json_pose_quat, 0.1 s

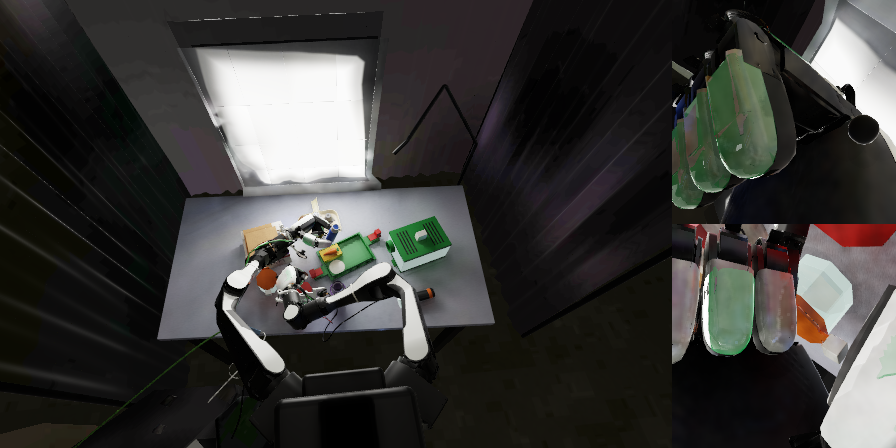R 340 120 36, -6 13 -99, -92 -39 0, 57, tips 47 112 72, 48 30 76, 23 73 8, 36 71 -7, 49 71 -22. L 485 -1 144, -39 -86 33, 88 -45 -13, 29, tips 28 -100 76, 28 -43 79, 18 -73 13, 35 -70 1, 50 -70 -13. Camera -133 8 1280, 51 -2 -86, -9 -100 -2
{"right": {"position": [0.340, 0.120, 0.036], "rotation": [0.038, -0.832, 0.551, 0.060], "gripper": 0.057, "thumb": [0.047, 0.112, 0.072], "index": [0.048, 0.030, 0.076], "middle": [0.023, 0.073, 0.008], "ring": [0.036, 0.071, -0.007], "little": [0.049, 0.071, -0.022]}, "left": {"position": [0.485, -0.001, 0.144], "rotation": [0.392, 0.462, 0.345, -0.717], "gripper": 0.029, "thumb": [0.028, -0.100, 0.076], "index": [0.028, -0.043, 0.079], "middle": [0.018, -0.073, 0.013], "ring": [0.035, -0.070, 0.001], "little": [0.050, -0.070, -0.013]}}

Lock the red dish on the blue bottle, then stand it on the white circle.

{"right": {"position": [0.343, 0.118, 0.054], "rotation": [0.042, -0.831, 0.551, 0.058], "gripper": 0.014}, "left": {"gripper": 0.000, "thumb": [0.028, -0.101, 0.076]}}
